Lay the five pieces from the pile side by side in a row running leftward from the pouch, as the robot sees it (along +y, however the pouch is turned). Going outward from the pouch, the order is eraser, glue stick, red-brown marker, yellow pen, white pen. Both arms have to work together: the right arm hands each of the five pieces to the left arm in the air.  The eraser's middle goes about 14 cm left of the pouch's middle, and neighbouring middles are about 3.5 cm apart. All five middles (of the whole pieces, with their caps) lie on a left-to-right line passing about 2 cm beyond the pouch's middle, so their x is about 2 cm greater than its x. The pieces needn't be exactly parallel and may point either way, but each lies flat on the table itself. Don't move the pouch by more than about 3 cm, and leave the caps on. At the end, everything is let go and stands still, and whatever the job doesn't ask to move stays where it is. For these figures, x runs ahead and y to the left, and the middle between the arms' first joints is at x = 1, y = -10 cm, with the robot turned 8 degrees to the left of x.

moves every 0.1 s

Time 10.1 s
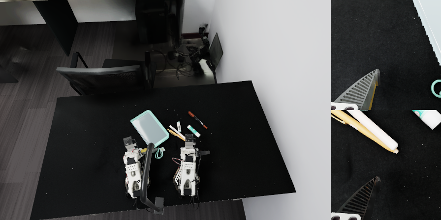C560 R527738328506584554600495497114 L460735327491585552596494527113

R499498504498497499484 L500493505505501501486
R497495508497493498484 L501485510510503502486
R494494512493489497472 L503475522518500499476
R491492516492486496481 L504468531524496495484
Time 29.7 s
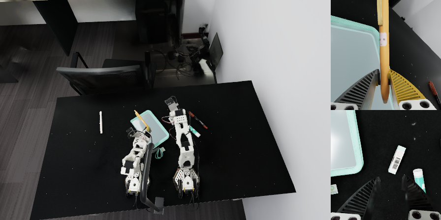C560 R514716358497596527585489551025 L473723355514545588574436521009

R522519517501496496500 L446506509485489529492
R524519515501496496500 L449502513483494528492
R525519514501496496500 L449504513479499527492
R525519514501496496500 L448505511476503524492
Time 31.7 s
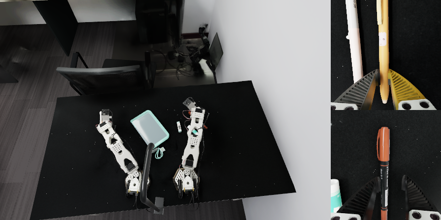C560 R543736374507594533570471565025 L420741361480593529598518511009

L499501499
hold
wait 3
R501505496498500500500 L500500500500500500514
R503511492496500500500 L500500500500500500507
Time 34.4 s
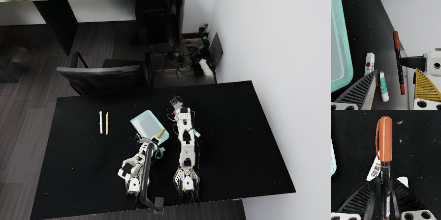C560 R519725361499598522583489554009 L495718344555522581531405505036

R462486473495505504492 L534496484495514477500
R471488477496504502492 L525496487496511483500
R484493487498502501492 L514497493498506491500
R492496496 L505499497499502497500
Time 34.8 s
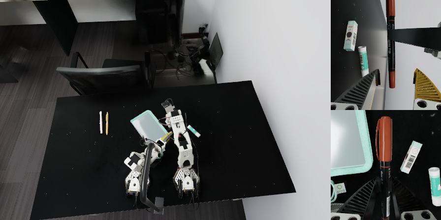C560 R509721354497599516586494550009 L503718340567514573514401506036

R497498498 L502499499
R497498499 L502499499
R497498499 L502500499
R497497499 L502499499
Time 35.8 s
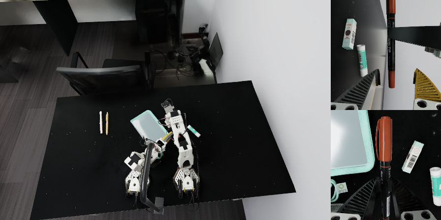C560 R509721354497599516586494550009 L504718340568513572512401507036

L510503508500501500500
L513503511
L515502513
L512499510500501500493
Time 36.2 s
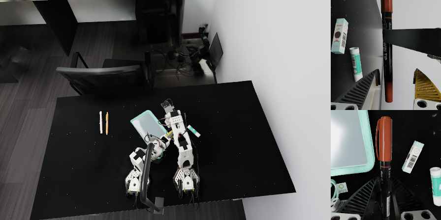C560 R509721354497599516586494550009 L509718345569511571511401505035

L509497507499501501493
L504495504500500500478
L501495501500500500482
L500497500500500500476
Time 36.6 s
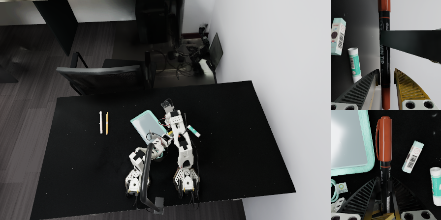C560 R509721354497599516586494550009 L511717346569514571513401507012

L500498500500500500485
L500499500500500500492
L500500500500500500492
L500500500500500500492
hold
R500500499500500500514
R500500499500500500511
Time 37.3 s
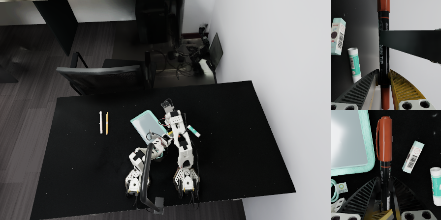C560 R509721354497599516586494550015 L511717346569514571513401507009

R499497499500499500514
R498494499500499500507
R498492499 L493506501501498503492
R499491500501499500500 L485512501502496506492
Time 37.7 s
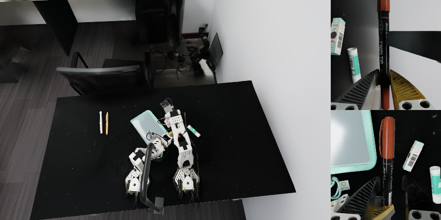C560 R508718353496598517586494551025 L510717346569513571513401506009

R500492500502500500500 L468512510505489515492
R499493500 L453512520506483525492
R503496501500499500500 L445509520505481529492
R507498503501497499500 L441508516503481530492
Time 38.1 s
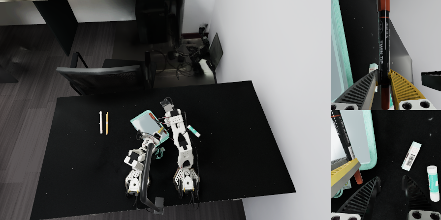C560 R508716354496598519585493552025 L491721352543528586544411506009

R516508505498496498500 L441507511498482531492
R522517506496496497500 L443507508495484531492
R526523506495496497500 L447506508491488532492
R526524504494496497500 L450507508486492531492
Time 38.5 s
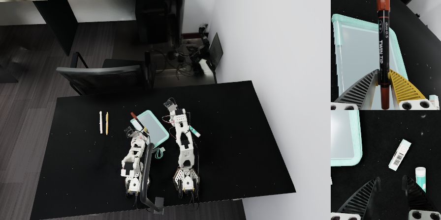C560 R516721356498599516580492560025 L469725355508552585577442528009

R526523503494496498506 L453501511484497529492
R526522503494496498506 L454503510479500527492
R526523501494496499506 L455503510475504523492
R527523500495497499500 L455504510473508520492
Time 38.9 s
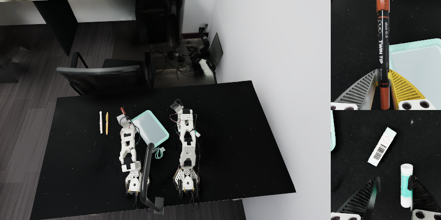C560 R525729358500599510575493566031 L452725359488576564592485536009

R526522499494497500500 L453505508472511516492
R525521498494496500500 L451506506472514512492
R515513498496498500500 L451514502473515507492
R506504500 L451521499475515503492
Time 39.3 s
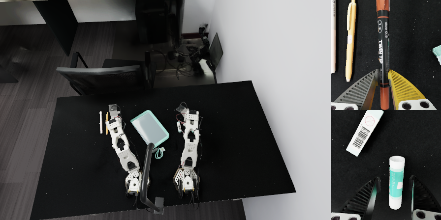C560 R532735357500600504572497569032 L434729362486593533598509517009

R503502500 L469531497485509500492
R503502499 L484536499494504501492
R503502499 L495530497497501500492
R503502499 L497517498
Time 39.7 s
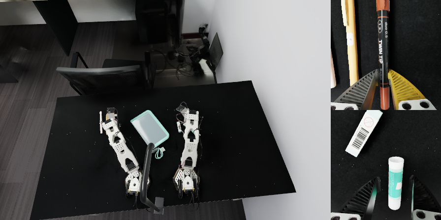C560 R532735357500600504572497569032 L429740362487596524599510511009

R502501500 L497510498
L497505498
L498504497
L498502497
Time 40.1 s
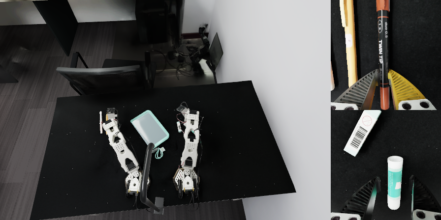C560 R533735357500600503572497569032 L428741362487596525599511511009

L497503498
L498504497
L498501498
L499501499
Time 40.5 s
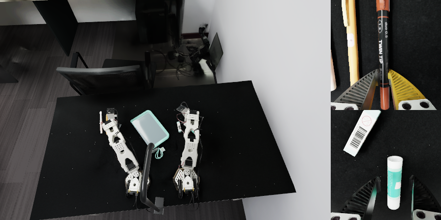C560 R533735357500600504572497569032 L428741362487596525599511510009

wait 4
R501506500 L500500499500500500514
R502511501 L500500499500500500507
R501513500 L499499500500500500510
R500514498 L499499500
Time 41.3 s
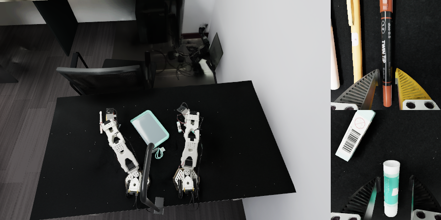C560 R533739358501600505572496569032 L427741362486596526599511511018

R499513498 L500488498
R499513499 L502479496
R501509500499501500488 L515470496506495500500
R503504502500501500488 L527463498514491501500
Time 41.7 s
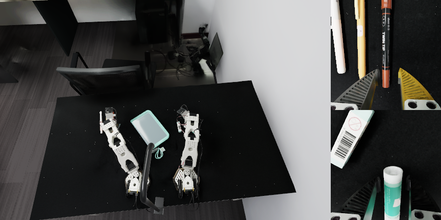C560 R533743358500600504573497569026 L430732359486595528598510516020

R503502502500501500472 L544473496521488498500
R501501501500501500478 L553482494526487493500
R500500500500500500484 L555489488527487488505
R500500500500500500484 L553491486528489484505
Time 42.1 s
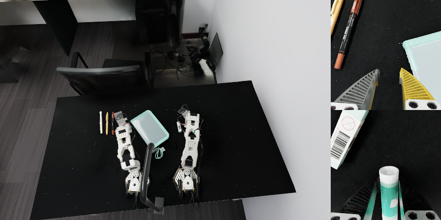C560 R534743358501600504573497568017 L450725356487580558593490535022

R499490500500500500484 L547492485525493481508
R499480500 L544492485524496478506
R496470501 L544492487522500475509
R492462503503502500490 L544493487519504473507
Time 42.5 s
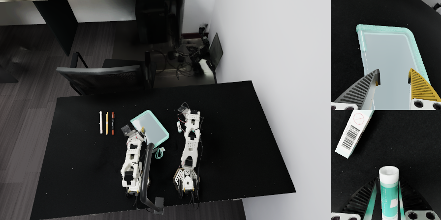C560 R534736357500600501574499567017 L468723350506557582582450529032

R475465502506506500490 L544492489516508472509
R459470500509509500490 L545493490513511471506
R449473494508508502490 L547493490509514470509
R450476489507509504490 L547496487504516472506
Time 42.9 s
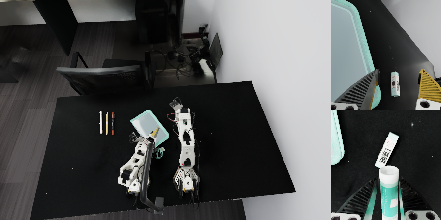C560 R518724357499599512583494555017 L486719347539530587555417504042

R459480488506508504490 L545496485502517473500
R469484489504506504490 L543496483500518474500
R484491493502503502490 L534496485499515479500
R493496497 L526495487499512484500
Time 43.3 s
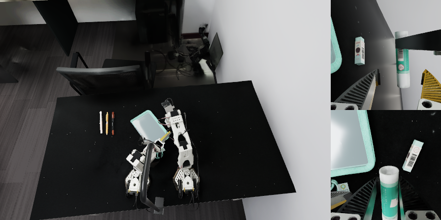C560 R509720354497599516588495548017 L501720341564514576527404495044

R497497499 L514496493499506491500
R497497498 L506497498500502496500
R497497499 L503497500501501497500
R497497499 L502497500
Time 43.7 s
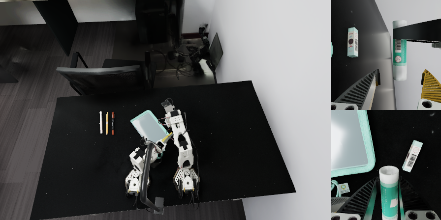C560 R509720354497599517588495548017 L503720340567511573523403494044

R497498499 L502497499
L502497499
L502498500
hold
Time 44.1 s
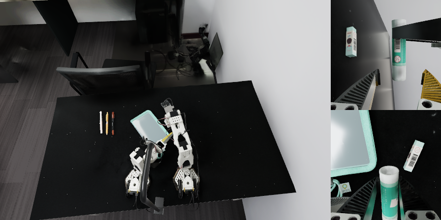C560 R508720354497599517587495548017 L503719340567510573521402494044

hold
hold
hold
L505500504
L510500508
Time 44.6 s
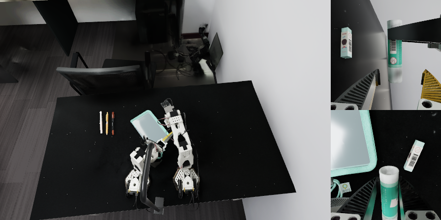C560 R508720353497599517587495548017 L505718341568508573520402492044

L514501511499501500500
L515501513
L513498510500501501494
L509496506500501501494
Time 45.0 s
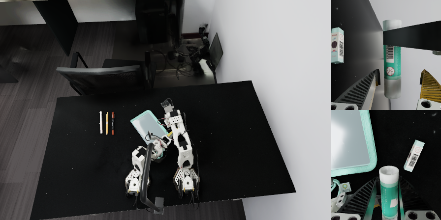C560 R508720353497599517587495548017 L510718346569509572520402493041

L504496503500501500478
L502496501500500500481
L501497500500500501468
L501498500500500500477
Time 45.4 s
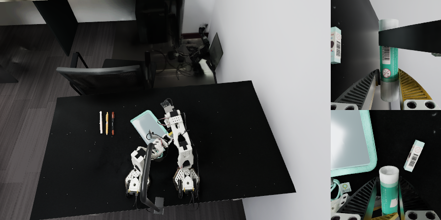C560 R508720353497599517587495548017 L511717346569509572520402493017

L500500500500500501483
L500500500500500501483
L500500500500500501483
hold
R500501500500500500514
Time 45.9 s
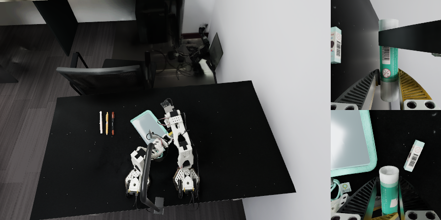C560 R508720353497599517587495548018 L511717346569510572520402494017

R500500499500499500512
R499497499500499500515
R498494499500499500507
R498493499501498500500 L493506500500498502490
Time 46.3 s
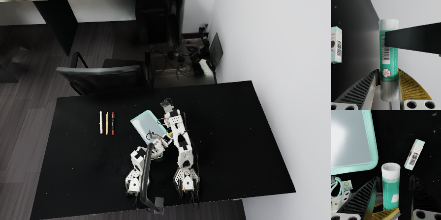C560 R508718353496598517587495549032 L511717346569510571521402494017

R499493500502499501500 L486511501501496504490
R499492500 L469512510502488513490
R499491501503500501500 L452513520502481522490
R503497504502502501500 L443509521501478525490
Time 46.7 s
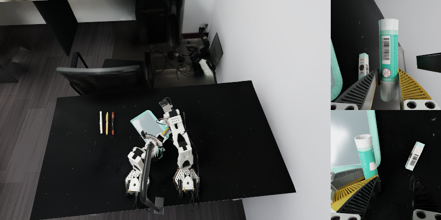C560 R506715353495598519586494551033 L497721350552521583542409497017

R505503506500504500500 L441506517499478526490
R508514511498508500500 L441506513495480527490
R512525513495511500500 L443507510492482528490
R514530513494511499500 L448505509488487528490
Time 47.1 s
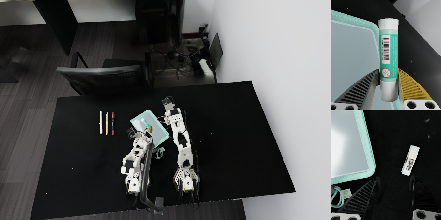C560 R508720357496598519591495542033 L474724354516546587573435521017

R515529513494511499500 L453505509485492528490
R515530512493512499500 L458500512483497526490
R515528513494511500500 L459503512478501524490
R515526512495511500500 L460504512476505521490
